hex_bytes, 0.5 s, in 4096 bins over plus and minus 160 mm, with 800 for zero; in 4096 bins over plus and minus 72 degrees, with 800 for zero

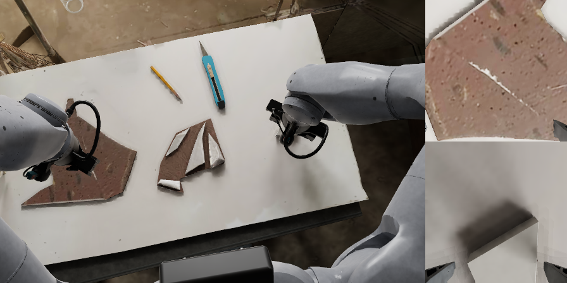R 187 1090 271, 0 100 -1, -88 0 48, 55. L -287 976 185, 0 100 0, -87 0 50, 77. Camera 1118, 0 98 21, 100 0 0

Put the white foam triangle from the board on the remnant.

7E97F88377FC7FB8078A580080080080080080000C
